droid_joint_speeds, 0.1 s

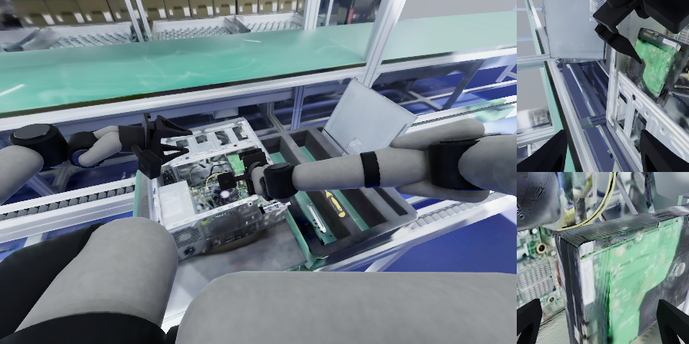R joints -56 16 -88 -97 -8 53 -5, 523 89 220, 70 29 -65, 61 24 76, 77. L joints 20 85 30 -116 -12 -57 -16, 467 238 377, 44 -81 -39, -18 34 -92, 48. Torso joints 704. Base. Camera 63 62 693, 69 0 -72, 0 -100 0

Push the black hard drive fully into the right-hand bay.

[0.02, 0.00, -0.01, 0.00, 0.00, -0.02, 0.01, 0.14, 0.00, 0.00, 0.00, 0.00, 0.00, 0.00, 0.00, 0.45, 0.000, 0.000, 0.000, 0.00]
